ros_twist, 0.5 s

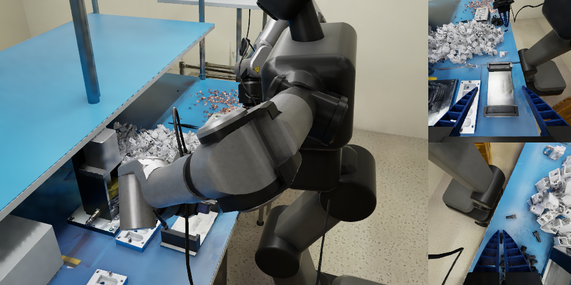R 160 -194 12, -18 43 -88, 92 39 0, 7. L 238 240 111, -5 -74 -67, -100 7 0, 102. Camera -49 917 755, 26 -81 -54, -95 -30 0

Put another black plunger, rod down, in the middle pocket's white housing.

right_twist: {linear: {x: 0.000, y: -0.001, z: 0.017}, angular: {x: 0.00, y: 0.00, z: 0.00}}
right_gripper: {position: 0.001}
left_twist: {linear: {x: 0.000, y: 0.000, z: 0.000}, angular: {x: 0.00, y: 0.00, z: 0.00}}
left_gripper: {position: 0.102}
